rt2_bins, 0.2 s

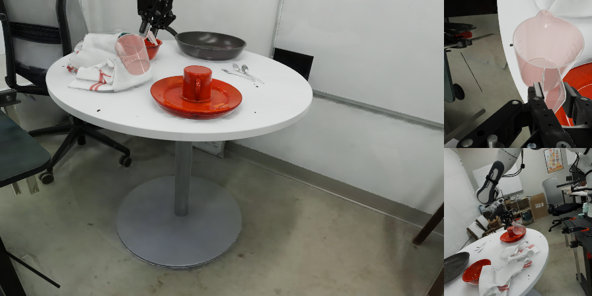R 558 -91 171, -52 -10 -85, 86 0 -52, 23. Camera 27 -766 361, 69 50 -53, 64 -76 10

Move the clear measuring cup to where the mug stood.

0 114 122 119 109 139 133 255
